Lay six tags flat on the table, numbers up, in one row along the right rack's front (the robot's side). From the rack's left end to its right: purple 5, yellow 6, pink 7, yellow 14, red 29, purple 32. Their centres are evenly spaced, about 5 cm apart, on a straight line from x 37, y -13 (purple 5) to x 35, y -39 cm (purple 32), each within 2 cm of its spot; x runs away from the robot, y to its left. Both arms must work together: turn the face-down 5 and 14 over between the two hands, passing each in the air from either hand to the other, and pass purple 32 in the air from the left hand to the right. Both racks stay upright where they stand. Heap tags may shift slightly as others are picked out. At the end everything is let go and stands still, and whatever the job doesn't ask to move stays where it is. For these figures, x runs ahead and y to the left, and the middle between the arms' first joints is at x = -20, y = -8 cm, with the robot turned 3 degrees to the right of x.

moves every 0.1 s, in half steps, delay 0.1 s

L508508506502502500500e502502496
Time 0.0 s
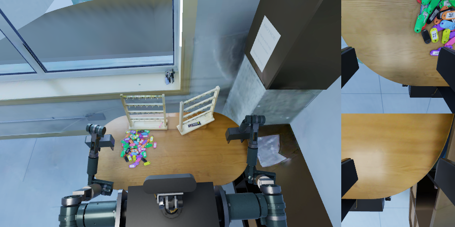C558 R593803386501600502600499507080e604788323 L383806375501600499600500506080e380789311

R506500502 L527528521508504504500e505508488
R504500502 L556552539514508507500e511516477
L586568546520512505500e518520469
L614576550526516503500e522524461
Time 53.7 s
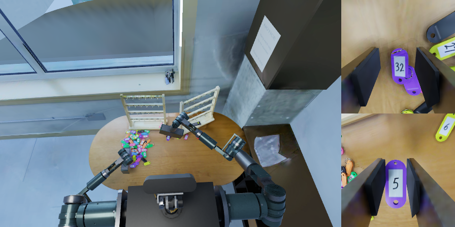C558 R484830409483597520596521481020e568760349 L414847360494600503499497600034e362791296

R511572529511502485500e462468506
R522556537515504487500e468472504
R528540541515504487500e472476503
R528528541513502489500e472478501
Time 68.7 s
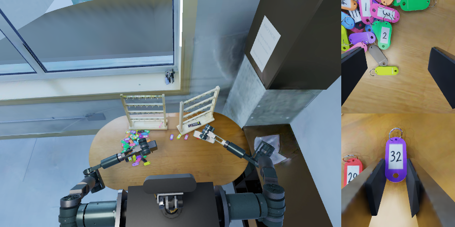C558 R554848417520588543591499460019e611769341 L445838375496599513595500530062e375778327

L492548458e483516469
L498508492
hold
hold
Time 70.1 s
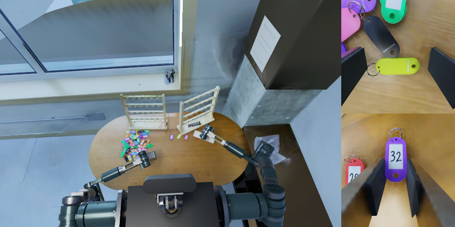C558 R554848417519588543591500460019e611770341 L444849368495599516596500528062e376790311

R500504500 L502506500
R500504500 L500506500e525518471
R500504500 L500504500e532522462
R500504500 L502506496
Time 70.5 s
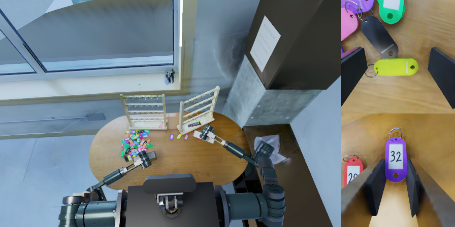C558 R554849417519588543591500460019e610770341 L444850368496599516596500528062e380793306

R500504500 L502506498
R500504500 L500504500e519512479
R500504500 L498504500e523514473
L502506496
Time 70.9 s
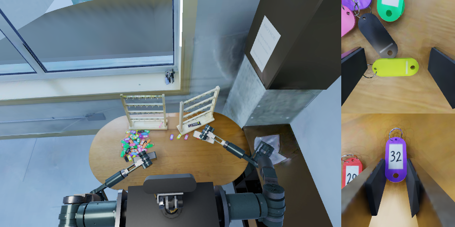C558 R554849417519588543591500460019e610770341 L444851368496599516596499528062e384795302

L502506498
L500506500
L500504500e517508481
L500504500e521510479
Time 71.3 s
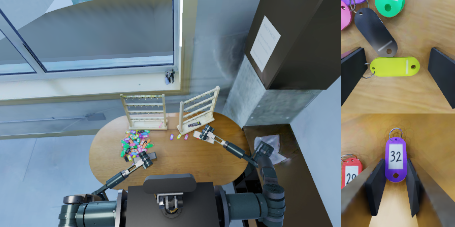C558 R554849417519588543591500459019e610770340 L444852368496599516596499529062e385796300

L502506498
L500506498
L500500500
L500500500
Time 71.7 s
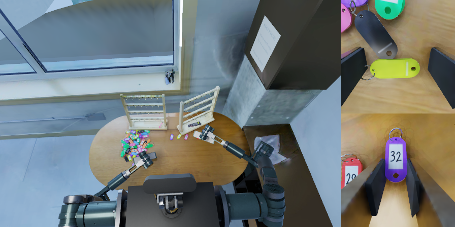C558 R554849417519588543591500459019e610770340 L444852368496599516596500528062e388797298

L500500500
L500498498
L500496498
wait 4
L500500498
L498500496
L500500494
L500500494
L500500496e513506485
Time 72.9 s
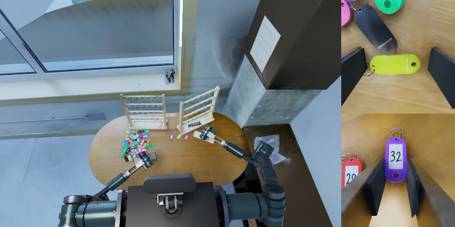C558 R554849417519588543591500459019e610770340 L444852367496599516596499528062e388797297

Le517506483
L502502496
hold
hold
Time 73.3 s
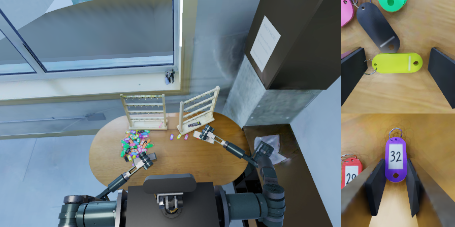C558 R554849417519588543591500459019e610770340 L444852367496599516596499529062e389798295

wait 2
L500502500
R500500500500500500514 L500504500500500500482
R500500500500500500514 L500502500500500500482
R500500500500500500505 L500502502500500500493
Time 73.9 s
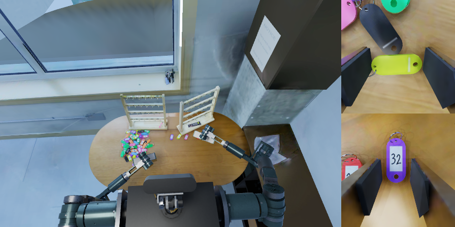C558 R554849417519588543591500460031e610770340 L443852367495599516596500529049e389798295

L500500500
hold
hold
R496490498498502502500 L504490500500500496507
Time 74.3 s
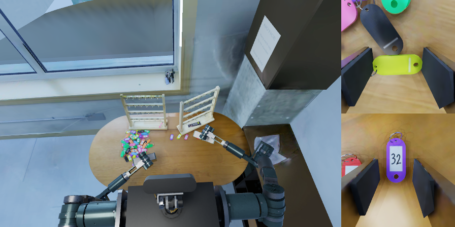C558 R554849417519588543591500460033e610770341 L443852367495599516596500528047e389798295

R494480498 L508478502
R484468493491508514500 L520468509503504480500
R473460489485516523500 L529460517506506466500
R469458488483518525500 L531458518506506464500
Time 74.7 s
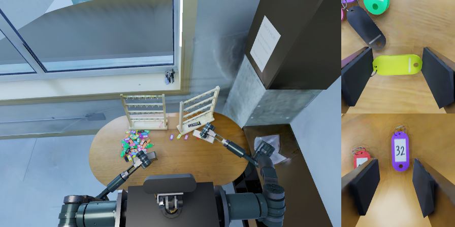C558 R551845415515592537589504455033e610769341 L448847368507598517596488527047e388798294

R467458486483516525500 L533462518506506464500
R467458486483516523500 L533462520506504464500
R467460486483518523500 L535464520504504464500
R465462486483518525500 L535464520506506464500
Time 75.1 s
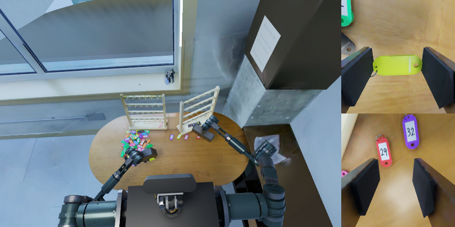C558 R544837411501597523581512443033e610768343 L456838372534592520590462521047e385799291

R465462486485518525500 L533464522506506464500
R465462484483518525500 L535466520504506464500
R465464484483516523500 L533466522506506464500
R463464484483518525500 L535466522506506464500
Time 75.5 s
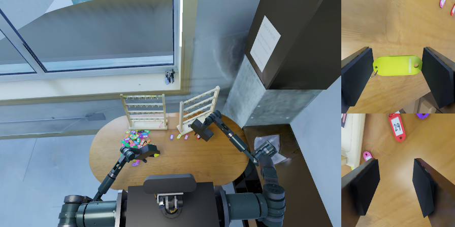C558 R536828408485598511570519431033e609768343 L464829376560577521576437515047e383799289

R461464484483518525500 L535468522504504464500
R463464484483518525500 L537466522504504464500
R463464484483516523500 L535468524506504464500
R463464482483516523500 L537466524506506464500
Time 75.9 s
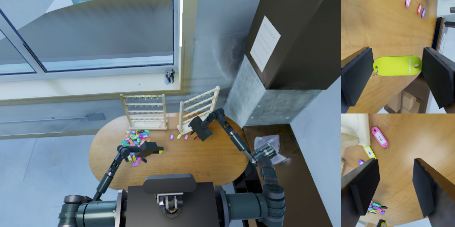C558 R527820404467594501556520420033e607770342 L472823380580557520557418509047e384799288

R461464482483518525500 L535466524506506464500
R463466482483518525500 L537466524506504464500
R463466484483516525500 L537468522504504464500
R463466484481516525500 L537466524504506462500
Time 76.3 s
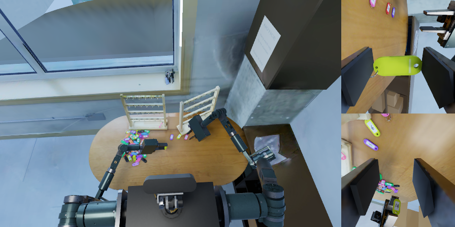C558 R519813400450586494541518411033e605773340 L481815384593532518532405503047e387798290

R461466482481518525500 L537464526506506464500
R461466482483518525500 L539464524506506464500e526490537
R461464482483518525500 L539464524504506462500e526486543
R461466482483516525500 L537468526504504464500
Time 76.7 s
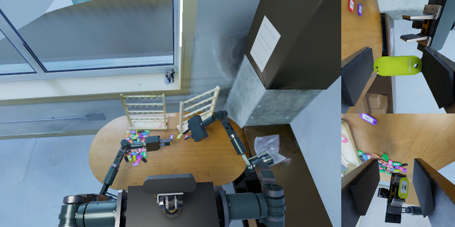C558 R511805396434574491526511404033e603777336 L489807389599504513505400498047e394796297

R461466482483516525500 L539466526506504464500
R469472484483516523500 L533470520504506466500
R477478487483516521500 L525474517504506468500e523466567
R488490493489508511500 L513486511503502482500e504478542
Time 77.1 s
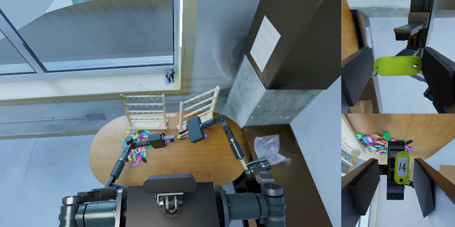C558 R503798393420560491513502401033e601782331 L496801393597478509478403495047e403792307

L502500504
L500500500
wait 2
R494504500500504498507
R488506499500508496507
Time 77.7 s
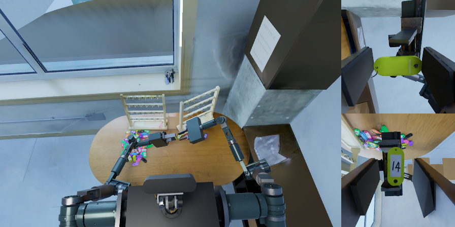C558 R502798393418557492510500401036e600784328 L497800394596473508474404494047e403790312

R488506497500508496500
R488508497500508494500 Le480498509
R486508497 Le475498511
R484510497 L500504496
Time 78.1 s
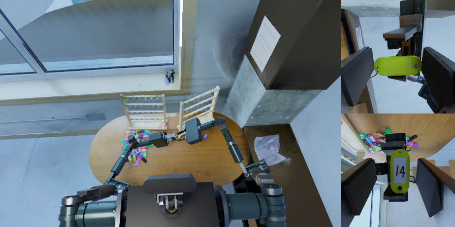C558 R500799393420560496504500400040e599785327 L497800394596473508473404495047e402790312

R486510499500498500492
R490506500500498502492
R496502500500500500479
R500502498500500500481 Le484498507
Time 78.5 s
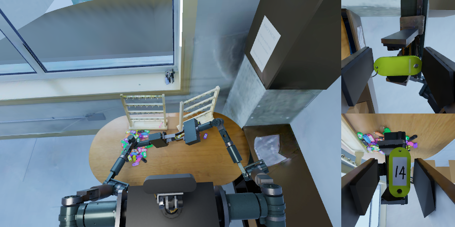C558 R497801392420560496505500400028e597785327 L497800394596473508473404495047e400790313

R500500498500500500492 Le486498507
R500500500500500500495
R500500502500500500495
R500500500500500500495
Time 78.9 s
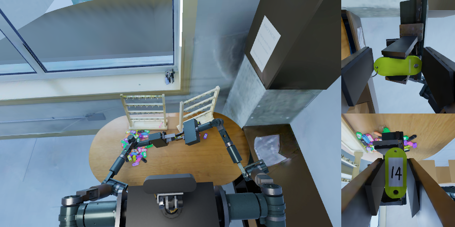C558 R497801392420560496505499400020e597785327 L497800394596473508473404494047e399789313

R500500500500500500505 L500500502500500500514
L500500502500500500509
hold
hold
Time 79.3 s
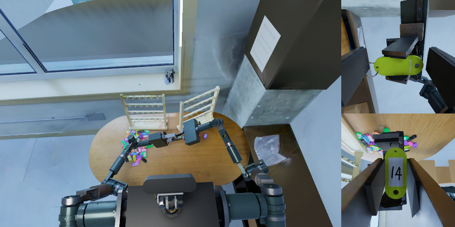C558 R497801392420560496505499400020e597785327 L497800394596473508473404494057e399789314

hold
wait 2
R508494500 L492494500
R518488501 L482488499
R528482503502498498500 L474484497500500504500
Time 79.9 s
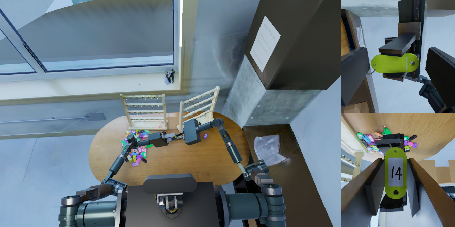C558 R498800392420560496505500400020e598785327 L496799394596473508473404494057e397789313

R532478504504496496500 L468480496498500506500
R528480503511486489500 L472482495497500520472
R526484501517476483500 L476490493496500536472e409500487
R524482503521474481500 L477488489498500540490e400486501
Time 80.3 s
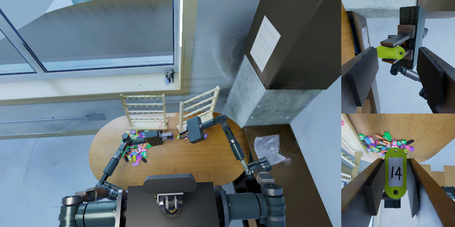C558 R504796392424565493513505401020e601782331 L490794394598484509484401496035e388791310

R524484505521476481500 L477488489498500538500
R524484503521474481500 L476492493498500538500
R524484503521474481500 L476488493498500538500
R524482503521474481500 L474486493498500540500
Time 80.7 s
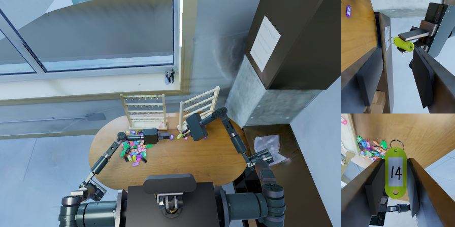C558 R509793393436576490534517407020e603774340 L486793392599513510514401499029e369785313

R524482503521474479500 L474484493498502540500
R524484503521474479500 L474484495498502538500
R524484503521472481500 L476484495498500538500
R524484503521472481500 L476484495498500540500
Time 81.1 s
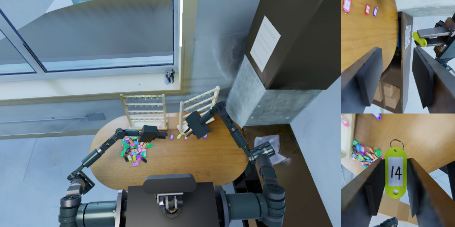C558 R515790393450586491554524420020e604766346 L481790391591542509542409502029e357773323

R524482503521474481500 L476484495498500540500
R524482503521474481500 L476482497498500538500
R524484503521474479500 L478482497496500538500e524462543
R524484503521474481500 L478482497496500538500e536470542
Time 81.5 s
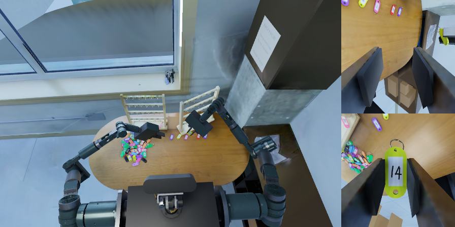C558 R520787394464593497573526437020e605759351 L475788389574567507567426505029e355760334

R524482503521474481500 L482478497498500536500
R524484503521474479500 L478480497498500536500
R524484503521474479500 L478480497498500538500e552466541
R522482503521474481500 L480480497498500538500e564478535
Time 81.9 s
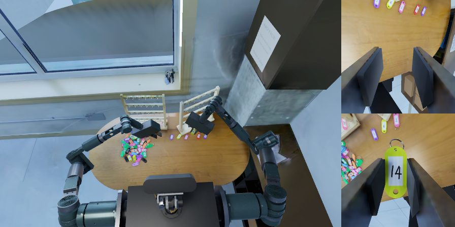C558 R525783395479597506587522457020e607753354 L469785388551586505586449507029e362751343

R524482503521474481500 L484480495496500536500
R514490501511486489500 L492486498499500520500
R504498500 L500494500e514502503
Le508512498
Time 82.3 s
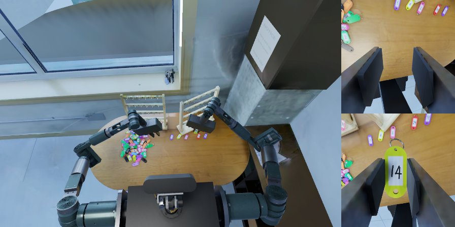C558 R529780395487598515594517472020e608748356 L466781388533594504594467508029e372745349

hold
hold
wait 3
R496512510502498502500e498508498
R484546537506498502500e491526490
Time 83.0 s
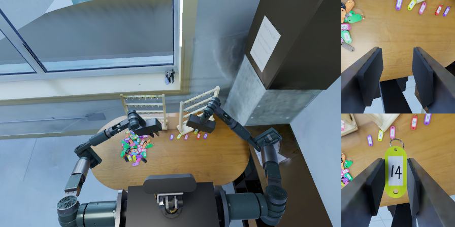C558 R529781396487598515594517472020e607749356 L465782388533594504594467508029e372747349

R477594565508496500500e477546481
R478638579510492496500e467564470
R488672580514488491500e462574460
R501692564515482483500e458578454
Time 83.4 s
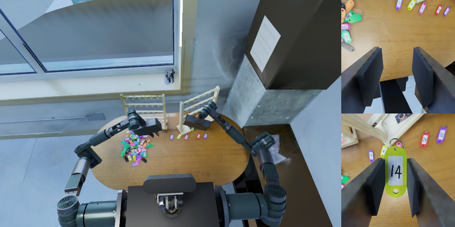C558 R525803412487596524596518478020e603758351 L466782388533594504594467508029e372747349

R512694541513478479500e458572450
R517676517511476479500e464562450
R518640499507478480500e472548459
R510586493503486486500e481528475
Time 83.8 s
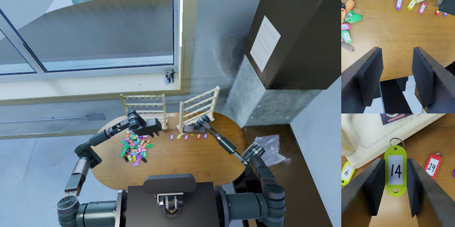C558 R528841421497594533600504495020e596772342 L466782388533594504594467508029e372747349

R502532494500494494500e492510492
R498504498
hold
hold
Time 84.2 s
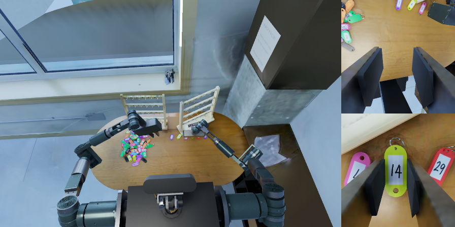C558 R529848419500594533600500500020e593775339 L466782388533594504594467508029e372747349

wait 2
R500506500
R500510500
R500510500
R500512500
R500508498
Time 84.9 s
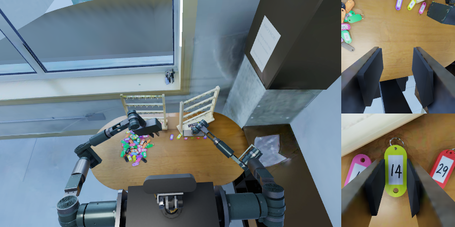C558 R529849420500594534600500500020e593775339 L466782388533594504594467508029e372747349

R500504498
R500502500500500500514
R500502500500500500514
R500502500500500500505
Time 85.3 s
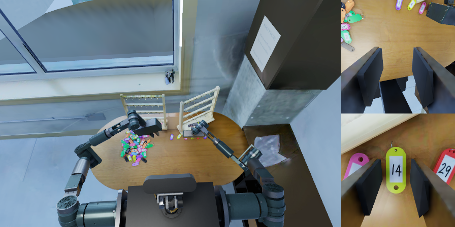C558 R529850420500594534600500500031e593775339 L466782388533594504594467508029e372747349

hold
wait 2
R508482496
R514464493
R535446482496498500500
